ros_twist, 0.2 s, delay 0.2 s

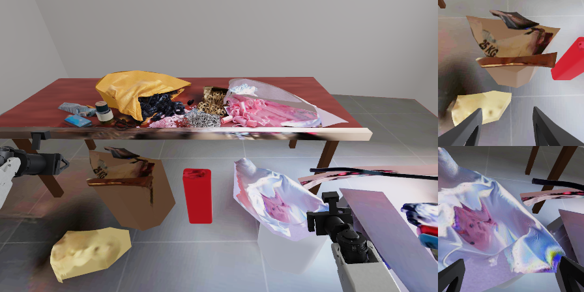R 608 -303 -19, 86 -11 -49, -2 -98 18, 89. L 700 608 122, 72 -2 -69, -4 -100 0, 48. Base. Camera 153 58 628, 79 0 -61, 0 -100 0

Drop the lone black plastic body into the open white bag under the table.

right_twist: {linear: {x: 0.000, y: 0.000, z: 0.000}, angular: {x: 0.00, y: 0.00, z: 0.00}}
right_gripper: {position: 0.090}
left_twist: {linear: {x: 0.000, y: 0.000, z: 0.000}, angular: {x: 0.00, y: 0.00, z: 0.00}}
left_gripper: {position: 0.048}
cmd_vel: {linear: {x: 0.051, y: 0.007}, angular: {z: -0.04}}
